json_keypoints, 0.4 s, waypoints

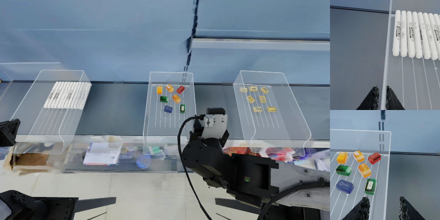R 260 -103 145, 94 4 -34, 4 -100 -2, 30. L 271 545 79, 88 3 -48, 6 -100 4, 10. Camera 57 9 567, 48 0 -87, 1 -100 0
{"right": {"points": [146.9, -108.2, 185.7, 258.7, -77.9, 145.6, 260.8, -127.8, 144.8]}, "left": {"points": [166.0, 541.3, 136.1, 272.1, 530.2, 79.2, 270.3, 559.9, 77.9]}}

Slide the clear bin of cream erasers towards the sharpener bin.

{"right": {"points": [160.4, -179.6, 197.6, 272.7, -154.0, 155.7, 273.5, -203.5, 157.0]}, "left": {"points": [159.6, 544.0, 160.0, 269.6, 529.0, 110.9, 268.0, 566.1, 110.1]}}
